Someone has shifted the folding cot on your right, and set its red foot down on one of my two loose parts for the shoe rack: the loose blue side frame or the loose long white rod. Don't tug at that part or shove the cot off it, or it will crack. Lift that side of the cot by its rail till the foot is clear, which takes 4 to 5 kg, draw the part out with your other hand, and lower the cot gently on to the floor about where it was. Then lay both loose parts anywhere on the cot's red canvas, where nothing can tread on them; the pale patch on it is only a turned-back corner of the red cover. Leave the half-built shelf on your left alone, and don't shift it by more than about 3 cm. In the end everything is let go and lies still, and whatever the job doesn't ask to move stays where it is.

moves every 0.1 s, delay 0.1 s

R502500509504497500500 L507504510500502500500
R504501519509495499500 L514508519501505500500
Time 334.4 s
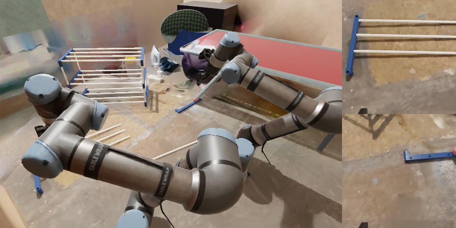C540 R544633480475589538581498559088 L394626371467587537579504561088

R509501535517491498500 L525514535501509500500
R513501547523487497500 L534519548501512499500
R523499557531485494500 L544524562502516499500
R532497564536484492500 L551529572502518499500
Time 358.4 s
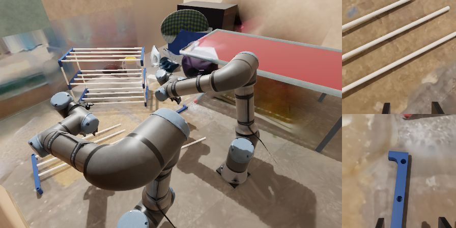C540 R505699524531589533572501431058 L389674416495594534599500515045

R490509501500508499500
R495505500500504499500
R498503499
R499502499
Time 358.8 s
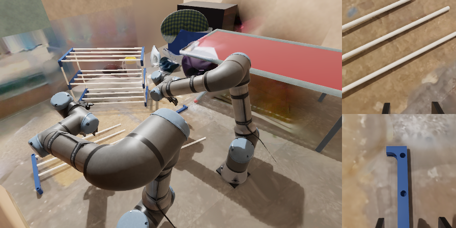C540 R502702524535589530566500425058 L389674416495594534599500515045

hold
hold
hold
hold
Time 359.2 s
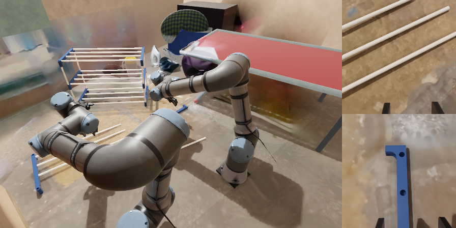C540 R502702524536588530565500424058 L389674416495594534599500515045

hold
R501509502
R501518503
R502533506
R504546508
R505556509500499500496
R506563509
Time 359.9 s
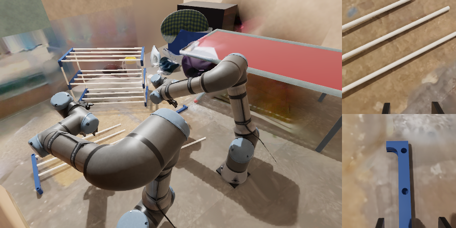C540 R502709525535588530566500424058 L389674416495594534599500515045

R506560508500499500491
R506555506500500500491
R505543505500500500493
R504533503500500500493
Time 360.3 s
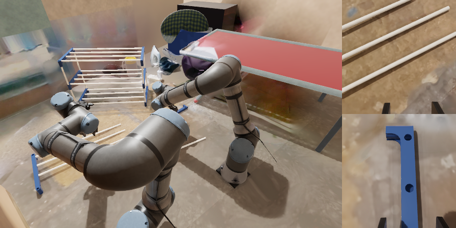C540 R503723527535588531566500425051 L389674416495594534599500515045

R503522502
R503514501
R502507501500501500478
R502504501500501500478
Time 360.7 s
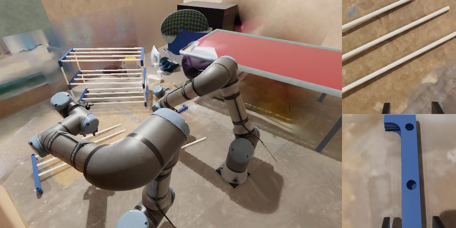C540 R504729528535588531566500425047 L389674416495594534599500515045

R502502501500501500460
R501501500500500500460
R501500500500500500469
R500500500500500500476
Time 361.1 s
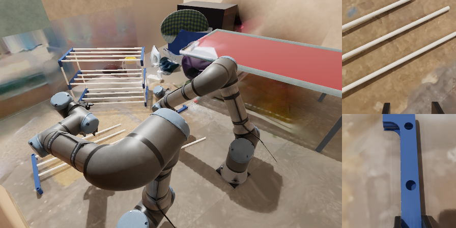C540 R504730528535588531566500425022 L389674416495594534599500515045

R501500500500500500480
R500500500500500500480
R500488500500500500480
R500476500
R501455499
R500437499
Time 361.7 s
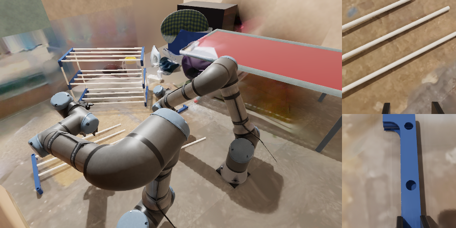C540 R504728527536588530566499425020 L389674416495594534599500515045

R504419496
R507406494
R510397491
R512391488
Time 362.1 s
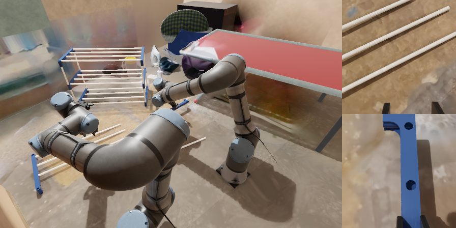C540 R505711527536588530566499425020 L389674416495594534599500515045

R513388487
R514387486
R514387485
R515387485
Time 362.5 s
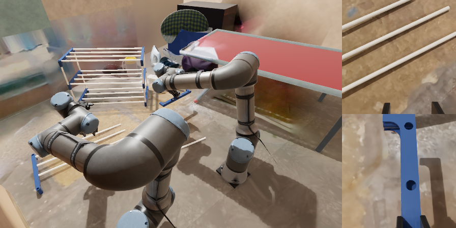C540 R508685524536588530566499425020 L389674416495594534599500515045

R515387484
R515386484
R516387485
R517387485
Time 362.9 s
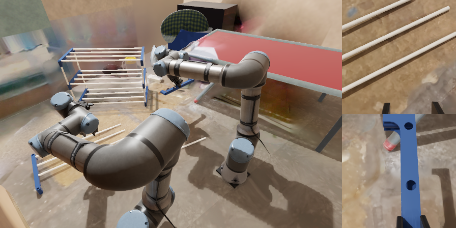C540 R512659521536588531566499425020 L389674416495594534599500515045

R524389489
R531390492500499501490
R546399501
R559408509
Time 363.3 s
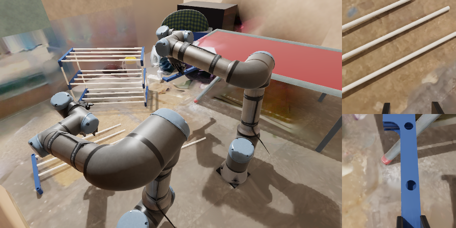C540 R517633518535588531566500425020 L389674416495594534599500515045

R574427520
R585442529
R593462537
R598476542
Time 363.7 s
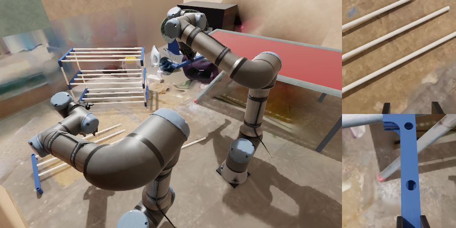C540 R533614523535589530566500425020 L389674416495594534599500515045

R600487545
R601493547
R601498547
R601500548
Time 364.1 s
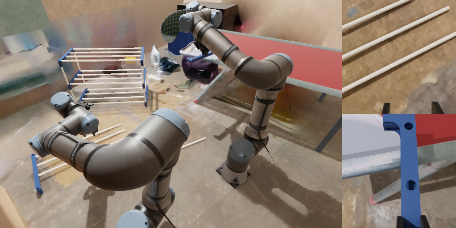C540 R557610533535589530566500425020 L389674416495594534599500515045

R601501548
R601502549
R601503549
R602502549
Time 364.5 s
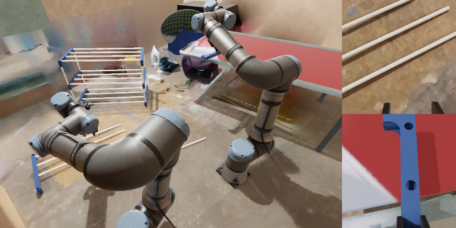C540 R581611545535589531566500425020 L389674416495594534599500515045

R602502549500499500490
R602502549
R601502549
R601502550
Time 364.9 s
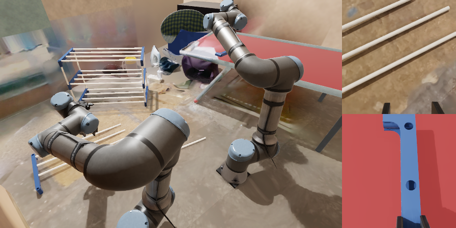C540 R605611557534589530567500425020 L389674416495594534599500515045

R597507547
R592512545
R571523534
R551533525
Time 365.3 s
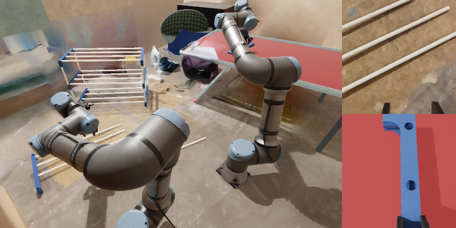C540 R628613568534589530567500426020 L389674416495594534599500515045

R530533515
R516531508
R507522504
R503514502
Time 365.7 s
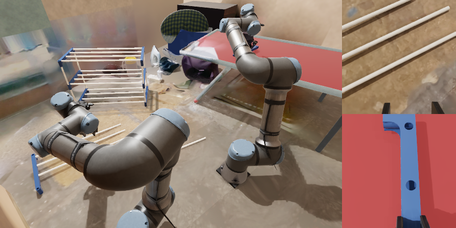C540 R638620573534589531567500426020 L389674416495594534599500515045

R501507501
R500502500
hold
hold
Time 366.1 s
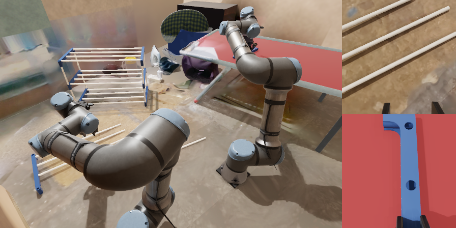C540 R639623573534589531567500426020 L389674416495594534599500515045

hold
hold
R500499500500500500525
R500499500500500500525
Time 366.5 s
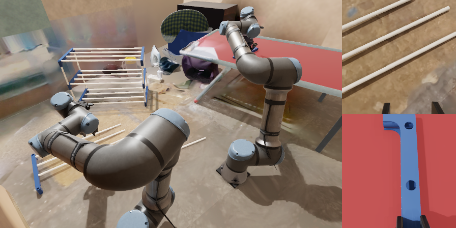C540 R639623573534589531567500426020 L389674416495594534599500515045

R500499500500500500525
R500498500500500500525
R498487497500500500516
R496477494
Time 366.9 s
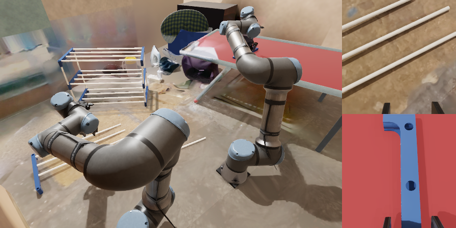C540 R639623573534589531567500426045 L389674416495594534599500515045

R484466483
R473458472501501499500
R455464455501502499500
R440472442502504498500
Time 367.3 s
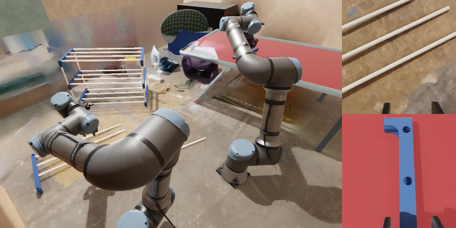C540 R635616569534589531567500426045 L389674416495594534599500515045

R429483431502505498505
R423491425502505498505
R420495422502505497507
R419497420501505497507
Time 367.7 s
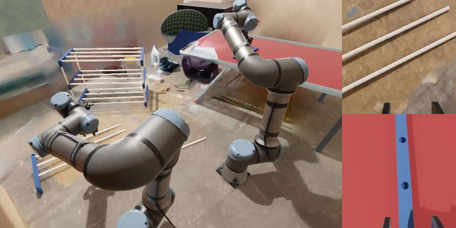C540 R619610554537588531564500423047 L389674416495594534599500515045

R418498419501506497500
R418499419501506497500
R419502419502506498500
R419505419502505498500
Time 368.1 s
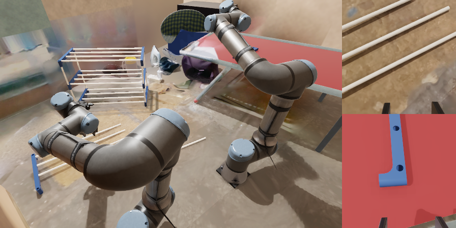C540 R599609535540587530560499420052 L389674416495594534599500515045

R420511419502505498505
R421516419502505497505
R423523419501505497506
R424529420501505497506
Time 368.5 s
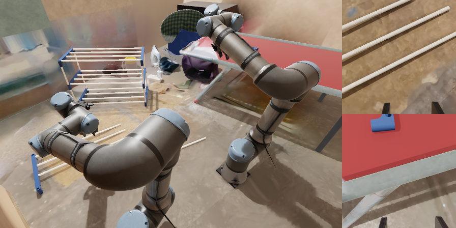C540 R579611516543586529557500418054 L389674416495594534599500515045

R426537421501504498500
R428543422501504498500
R430550423501503498500
R432554424501503498500
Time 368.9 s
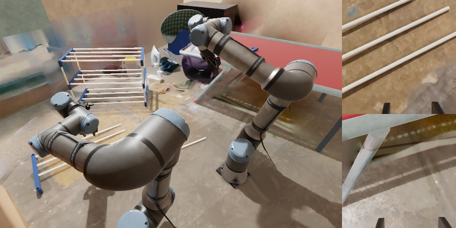C540 R561619497545585528554499416058 L389674416495594534599500515045

R433558424501503498500
R434560424501503498500
R435561425501503498500
R435561425502503498500
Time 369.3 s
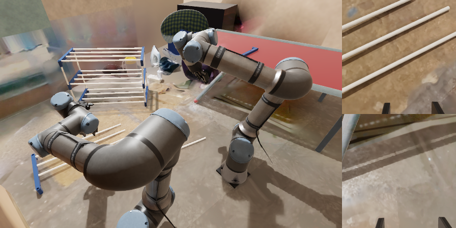C540 R544632479547584528552499414058 L389674416495594534599500515045

R435561425502503498500
R434562425501503498500
R434562425501503498500
R434562425501504499500
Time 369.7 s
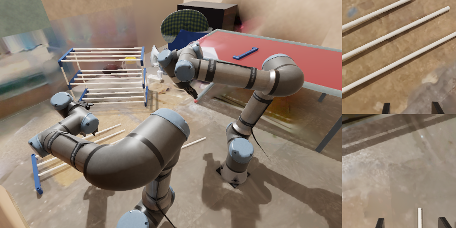C540 R528646462549583528550500413058 L389674416495594534599500515045

R434562425501504499500
R434562425501504499500
R435565427501503498500
R435568429501503498500
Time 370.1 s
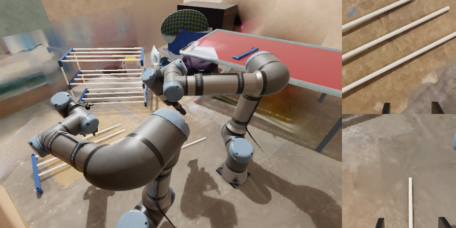C540 R512661444550583527547500412058 L389674416495594534599500515045

R439576439501502498500
R442584448501502498500
R453589468
R464591485
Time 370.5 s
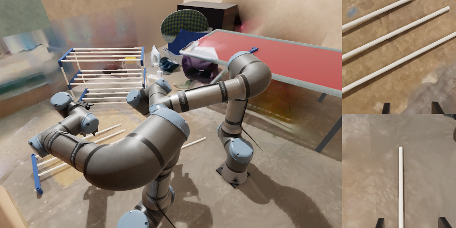C540 R496678429551582526545500411058 L389674416495594534599500515045

R475582498
R483573506
R490552507
R494534506
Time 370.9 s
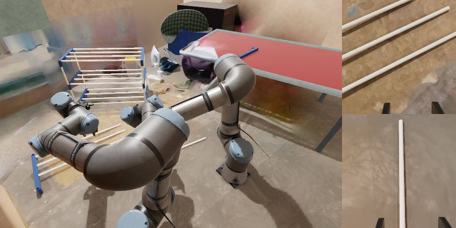C540 R489697427552581526545500410058 L389674416495594534599500515045

R497519504
R499510503
R500506502
R501504501
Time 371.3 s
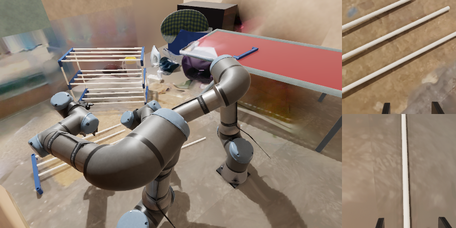C540 R488703428552581526545500410058 L389674416495594534599500515045

R501503501
hold
hold
hold
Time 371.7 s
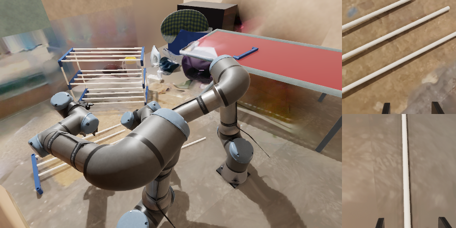C540 R488704428552581526545500410058 L389674416495594534599500515045

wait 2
R503508501
R506516503
R512530505
R516542507
R518552508500500500492
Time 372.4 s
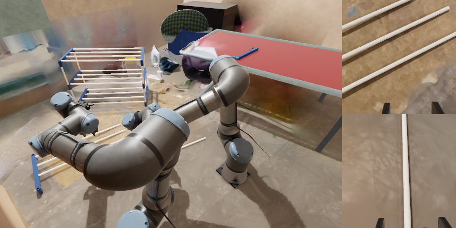C540 R489708429552581526545500410058 L389674416495594534599500515045

R518559509500500500492
R515556507500500500484
R512552506500500500484
R509541504500500500488
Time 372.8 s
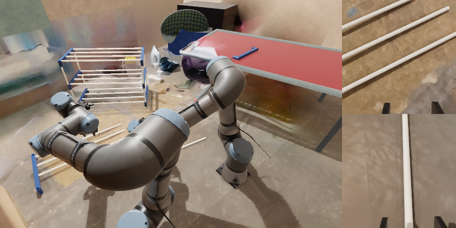C540 R493721431552581526545500410050 L389674416495594534599500515045

R506532503500500500488
R504521502
R502513501
R501507500500500500477
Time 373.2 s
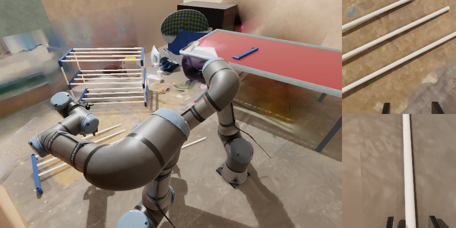C540 R495729432553581526545500410038 L389674416495594534599500515045

R500503500500500500478
R500501500500500500462
R500499500500500500463
R500498500500500500478
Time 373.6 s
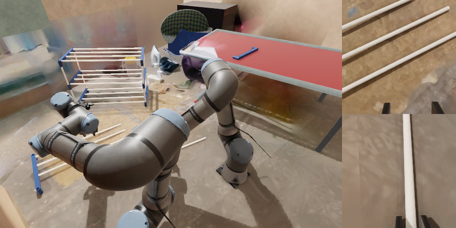C540 R495730432553581526545500410019 L389674416495594534599500515045

R500498500500500500484
R500498500500500500489
R500498500500500501489
R499498500500500501489
hold
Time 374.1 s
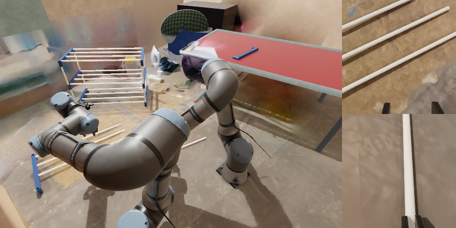C540 R495730432553581526545500410011 L389674416495594534599500515045

hold
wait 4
R500489500
R500477500
R504457501
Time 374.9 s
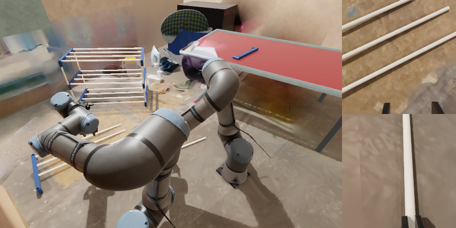C540 R495729432552581526545500410011 L389674416495594534599500515045

R506441501
R518426505
R530415508
R541409511
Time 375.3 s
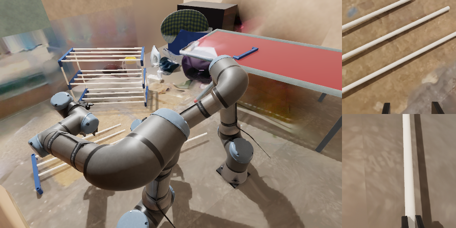C540 R497717432552581526545500410011 L389674416495594534599500515045

R549406513
R554405514500501500490
R557405515
R558405515
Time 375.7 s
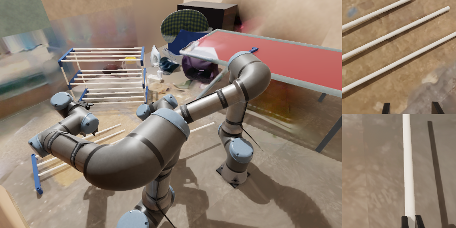C540 R508695435552581526544500410011 L389674416495594534599500515045

R559405515
R559405515
R559405516500501500490
R559405516
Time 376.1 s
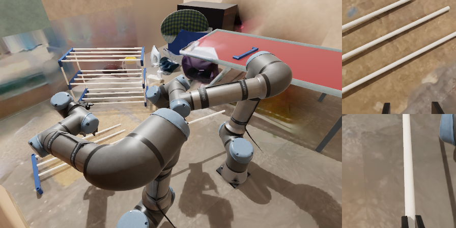C540 R521672438552581526544500410011 L389674416495594534599500515045

R559405516
R560405515
R560405515500501500490
R562407517
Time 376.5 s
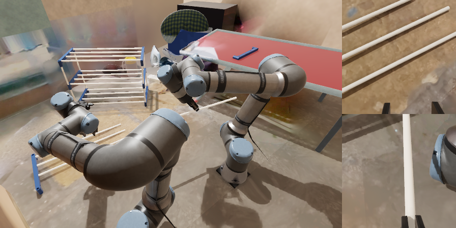C540 R535649442552581525543501410011 L389674416495594534599500515045

R564409519
R569416525500501500490
R574421530
R580432538500501500490
